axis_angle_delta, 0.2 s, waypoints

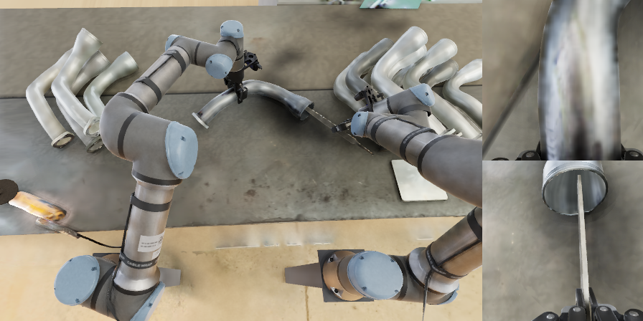R 523 -412 85, 9 59 -80, 52 -71 -47, 6. L 699 -25 56, -11 -4 -99, -81 -57 11, 58. Camera 1 -22 970, 40 -2 -91, -2 -100 2

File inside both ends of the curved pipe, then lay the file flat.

right position: -2.9 -0.5 -0.5; rotation: 0.24 0.97 -0.07 0.3; gripper: 0.0
left position: 0.0 0.0 0.0; gripper: 1.8
